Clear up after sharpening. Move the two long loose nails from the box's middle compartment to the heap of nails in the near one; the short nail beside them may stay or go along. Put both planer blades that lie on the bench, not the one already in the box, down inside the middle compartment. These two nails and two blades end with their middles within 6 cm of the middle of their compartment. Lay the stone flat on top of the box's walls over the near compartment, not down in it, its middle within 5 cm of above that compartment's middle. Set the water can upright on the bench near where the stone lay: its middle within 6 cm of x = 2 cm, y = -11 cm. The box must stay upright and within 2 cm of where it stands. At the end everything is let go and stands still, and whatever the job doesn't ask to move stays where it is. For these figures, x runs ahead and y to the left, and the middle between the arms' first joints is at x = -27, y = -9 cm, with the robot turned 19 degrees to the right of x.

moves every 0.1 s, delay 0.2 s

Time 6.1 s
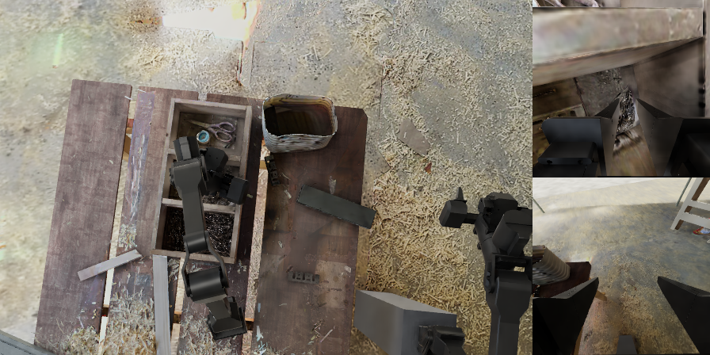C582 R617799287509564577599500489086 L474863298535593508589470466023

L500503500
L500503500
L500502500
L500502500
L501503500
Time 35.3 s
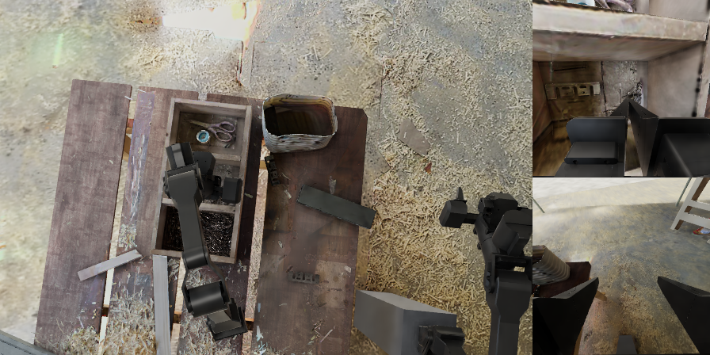C582 R617799287509564577599500489086 L467857295524596513596478485000

L500504500500500500506
L500505499500499500506
L500505500500500500506
L500504500500500500506
L500504499499500500506
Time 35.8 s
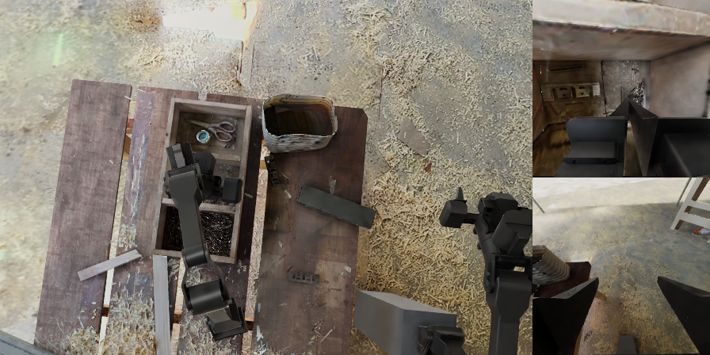C582 R617799287509564577599500489086 L467859296524596513596478485000

L500504499500500500506
L500504500500500500506
L500505499500500500506
L500503500500500500506
L500504500500500500506
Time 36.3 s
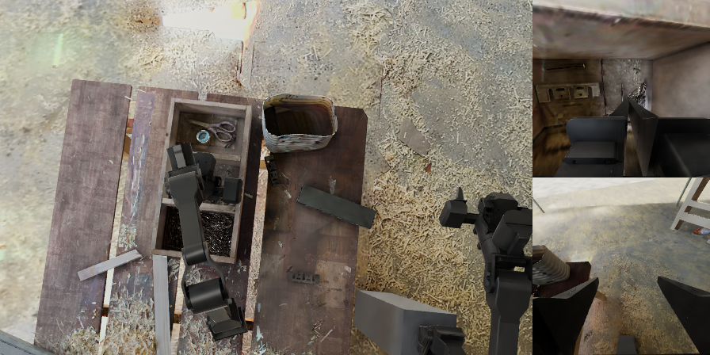C582 R617799287509564577599500489086 L467861296524596513596478485000

L500504500500500500506
L500505499499500500506
L500505499499500500506
L500504500500500500506
L500504500500500500506
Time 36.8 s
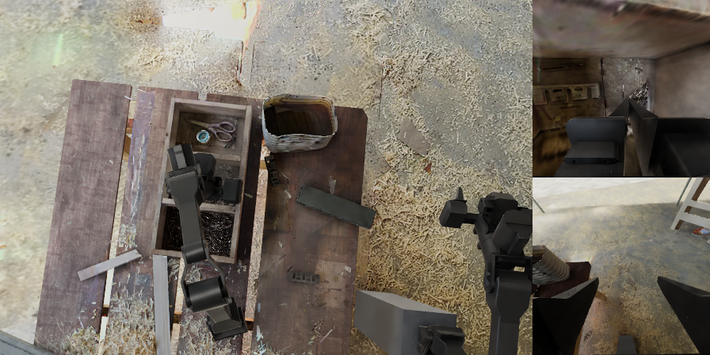C582 R617799287509564577599500489086 L467863296524596512596478485000

L500504500500500500506
L500504499500500500506
L500503500500500500506
L500503500500500500506
L500503499500500500506
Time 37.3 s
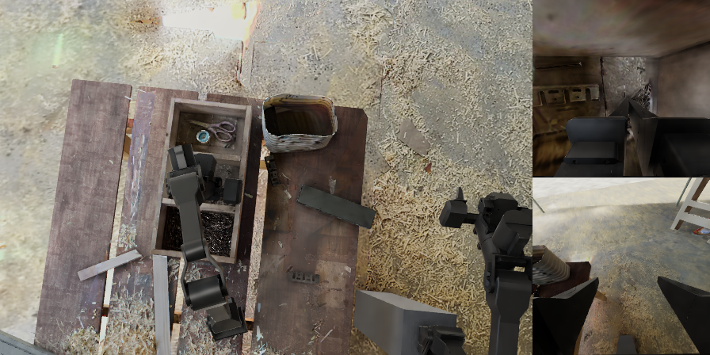C582 R617799287509564577599500489086 L467865296524596513596478485000

L500503500500500500506
L500503500500500500506
L500502500500500500506
L499503499499500500506
L500500500500500500506
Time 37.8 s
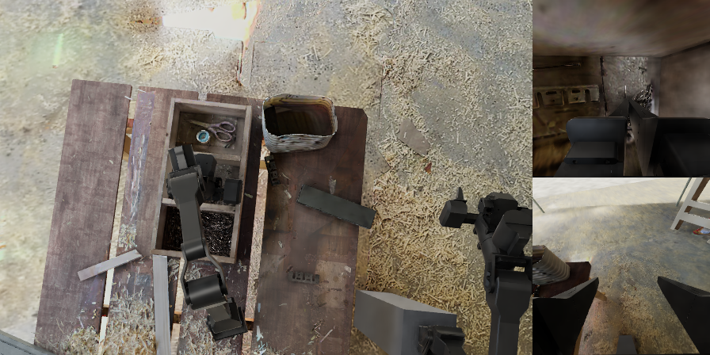C582 R617799287509564577599500489086 L467866296524596513596478485000

L500500500500500500506
L500500500500500500506
L500500500500500500506
L501500499500500500506
L500501498499500500506
L500502498499500500506
L501501501500500500506
L501501502499500500506
L501500504500500500506
L501500505500500500506
L500501505500500500506
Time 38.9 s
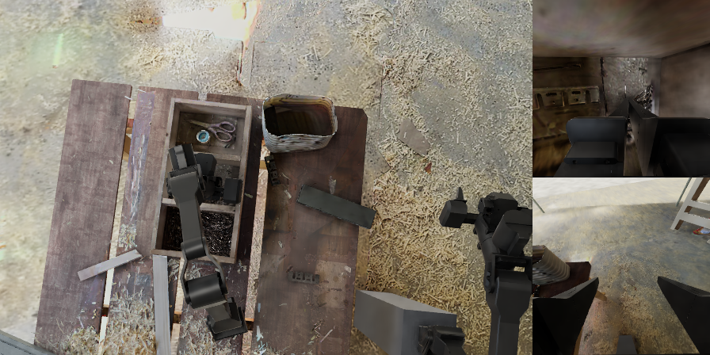C582 R617799287509564577599500489086 L467866296524596513596478485000

L500501504500500500506
L500501503500500500506
L501501504500500500506
L501501504499500500506
L501501504500500500506
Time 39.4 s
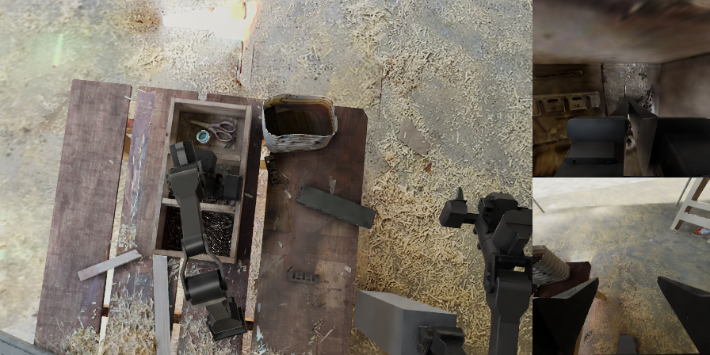C582 R617799287509564577599500489086 L468866298524596513596478485000

L501501504500500500506
L500501503500500500506
L501502503499499500506
L501501504499498500506
L501501505500497500506
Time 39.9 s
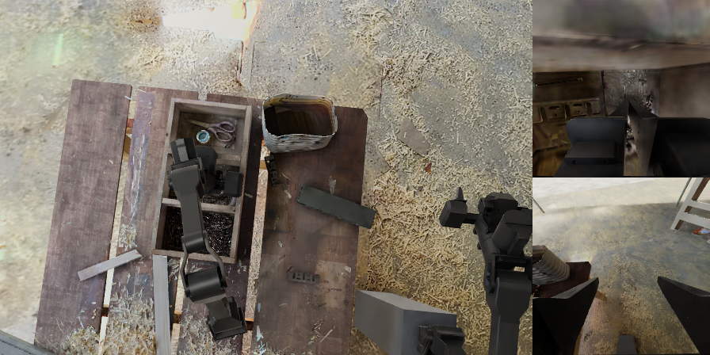C582 R617799287509564577599500489086 L468866300524596513596478485000

L500500500500500500506
L500500500500500500506
L500501500500500500506
L500500500500499500506
L500500500500500500506
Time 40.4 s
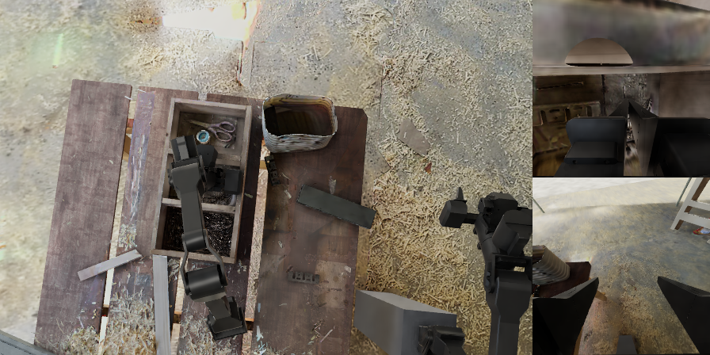C582 R617799287509564577599500489086 L468866302524596513597478487000

L500501499500500500506
L500501501
L501501503
L501501504499499500500
L500501504
L500501504
L501500504500499501500
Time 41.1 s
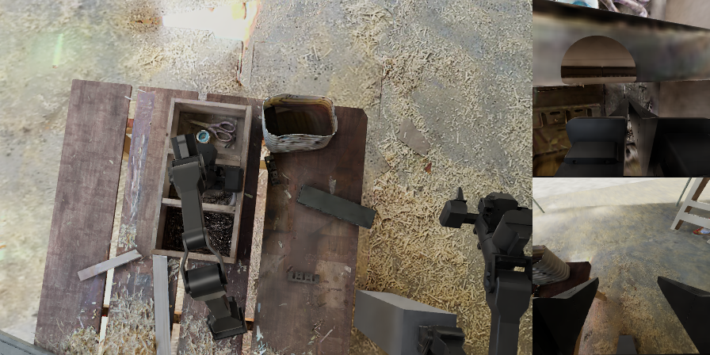C582 R617799287509564577599500489086 L468866303524596513597478488000

L501501503
L501501504
L500500504
L500501502
hold
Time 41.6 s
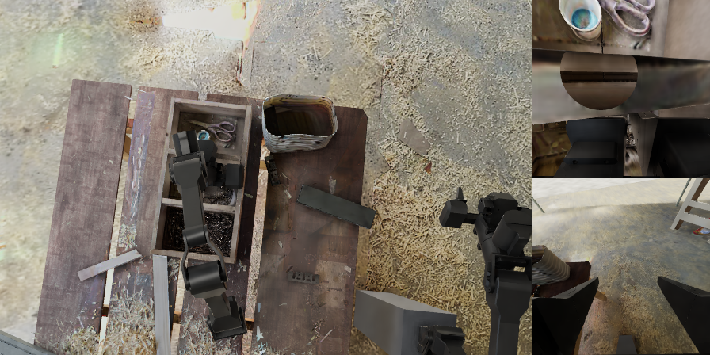C582 R617799287509564577599500489086 L468866305523596513597478490000

hold
hold
L501499499500499500507
L501497499501499500507
L500496499501500500507
L500496498500501500506
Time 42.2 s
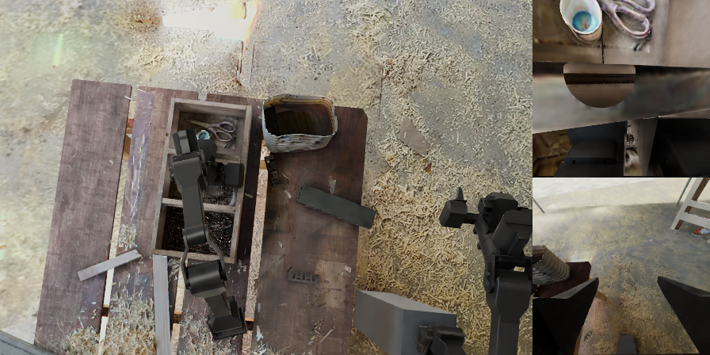C582 R617799287509564577599500489086 L468866305523596514597478490001

L500494499501500500506
L500495499501500500506
L501497499500500500506
L501497499502501500537
L500496498504501499536
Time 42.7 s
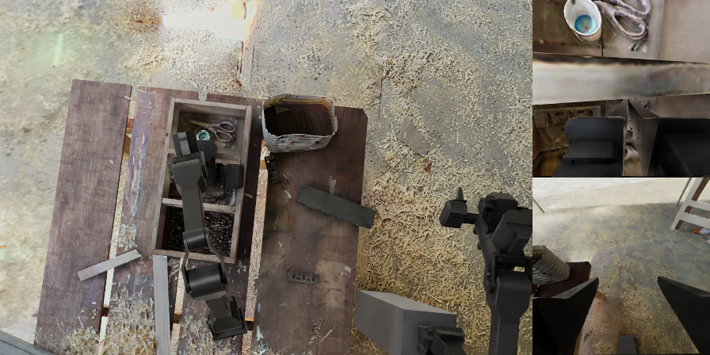C582 R617799287509564577599500489086 L468864304523596515597479490002

L500497496504501499522
L500497496504501499500
L501497496505502500500
L501497498505502500500
L500499498
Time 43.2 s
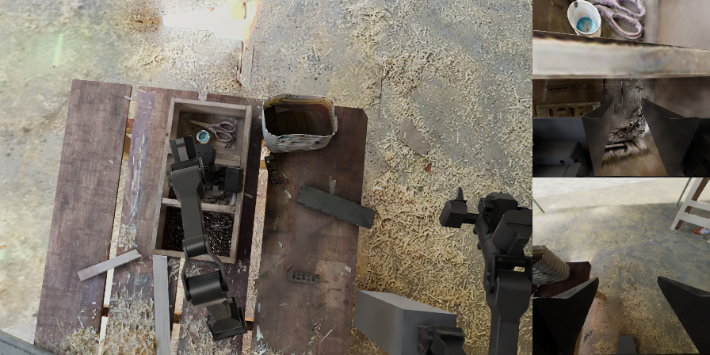C582 R617799287509564577599500489086 L468863303524595520597478487039

hold
hold
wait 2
L501500501494501501495
L500503501487503503495
L500502502488503503495
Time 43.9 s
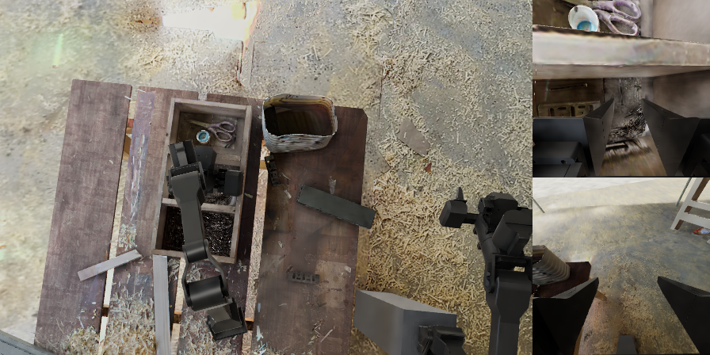C582 R617799287509564577599500489086 L468862303524595522597479485037

L500504500493501501495
L500504502497501501495
L499504502497501501495
L500503501498501501496
L500503500
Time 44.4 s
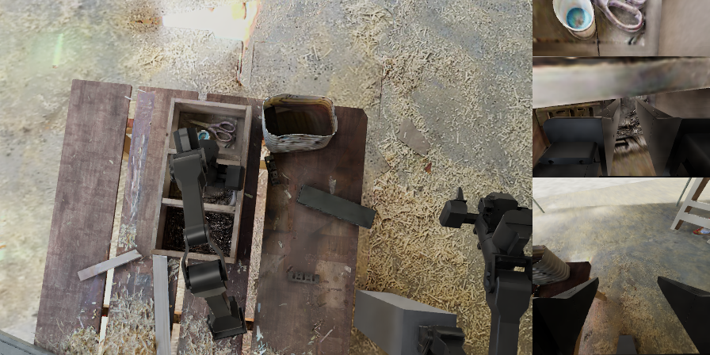C582 R617799287509564577599500489086 L468864303522597507597480485022

L500504500
L500504500
L500503500
L500502500
L500503500
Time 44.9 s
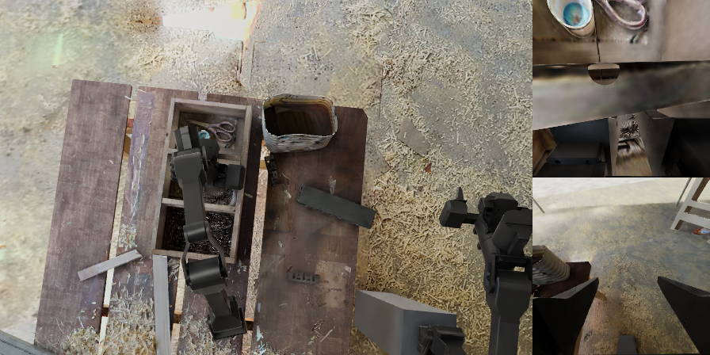C582 R617799287509564577599500489086 L468865303521598506597480485016

L500503500
L500503500
L500503500
L500502500
L500503499
